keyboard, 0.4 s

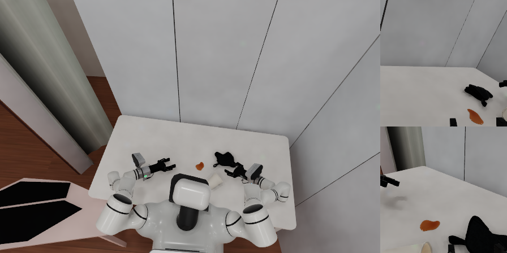R 239 1243 526, -64 48 60, 70 4 71, 64. L -112 1232 549, 84 30 45, 54 -39 -75, 64. Camera 1326, 0 84 55, 100 0 0

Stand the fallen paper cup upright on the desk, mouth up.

R> a13 r9 s12 k12 e9 j3
